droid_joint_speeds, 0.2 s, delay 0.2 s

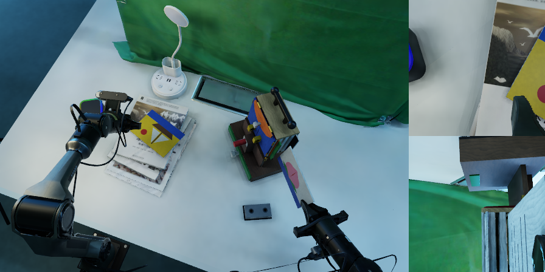R joints -14 71 -30 81 46 72, 302 -208 172, 65 57 -50, -62 78 7, 4. L joints 10 86 -59 -2 35 3, 373 378 139, 50 9 -86, 19 -98 0, 21. Camera 31 -19 1020, 39 15 -91, 35 -94 0

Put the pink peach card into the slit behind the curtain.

[0.10, 0.04, -0.03, 0.05, -0.08, 0.01, 1.00, 0.00, 0.00, 0.00, 0.00, 0.00, 0.00, 0.80]
